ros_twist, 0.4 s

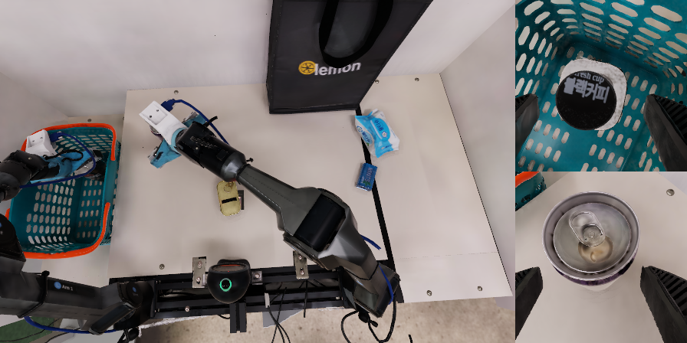R 399 183 258, 42 47 -77, 74 -68 -1, 86. L 380 507 140, 36 15 -92, 40 -92 1, 92. Camera 112 -32 852, 29 -2 -96, -6 -100 0

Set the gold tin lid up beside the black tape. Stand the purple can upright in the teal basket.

right_twist: {linear: {x: -0.160, y: -0.138, z: 0.005}, angular: {x: -0.26, y: 0.37, z: -0.60}}
right_gripper: {position: 0.086}
left_twist: {linear: {x: -0.058, y: -0.145, z: 0.216}, angular: {x: 0.01, y: 0.02, z: -0.29}}
left_gripper: {position: 0.092}
